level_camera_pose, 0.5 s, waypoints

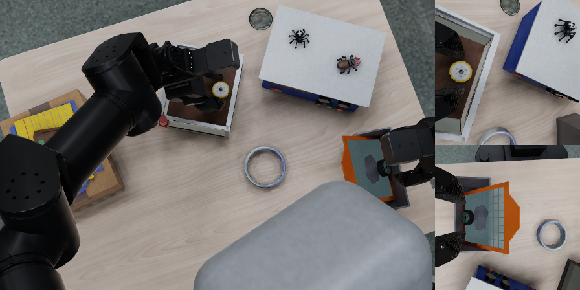R 317 1100 148, -24 97 -5, -20 1 98, 43. L 5 1185 301, 47 88 5, 11 0 -99, 41. Camera 1233, 0 99 16, 100 0 0
R579775287476597495480501598043 L501796325547588505511500401041

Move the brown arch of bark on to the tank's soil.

R579775287476597495480501598044 L501791325547588505512500401044
